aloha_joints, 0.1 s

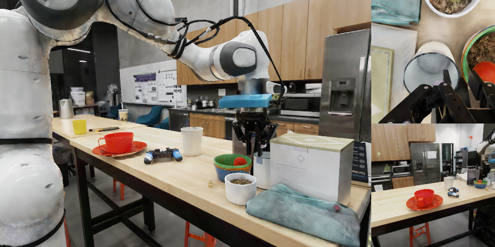R joints -20 2 -14 -112 -1 115 -24, 472 -318 99, -1 -3 -100, 16 99 -3, 31. Camera -180 -476 294, 84 51 -15, 51 -86 -4
[-0.346, 0.038, -0.243, -1.958, -0.012, 2.005, -0.421, 0.35]

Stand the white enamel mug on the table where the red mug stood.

[-0.348, 0.048, -0.244, -1.970, -0.003, 2.031, -0.430, 0.35]
